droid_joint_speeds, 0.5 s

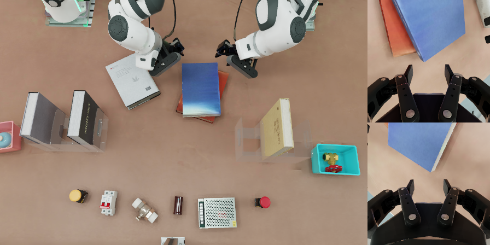R joints 29 21 25 -127 42 151 -11, 289 -6 102, -25 44 -86, 37 -78 -51, 59. L joints -18 3 -20 -149 -60 144 33, 294 183 106, -22 -49 -84, -28 -79 54, 60. Camera 868 37 1045, -31 -1 -95, -2 100 0

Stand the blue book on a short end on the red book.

[0.01, 0.04, 0.00, 0.03, -0.01, 0.00, 0.00, 0.33, -0.01, 0.04, -0.01, 0.01, -0.05, 0.02, 0.05, 0.32]
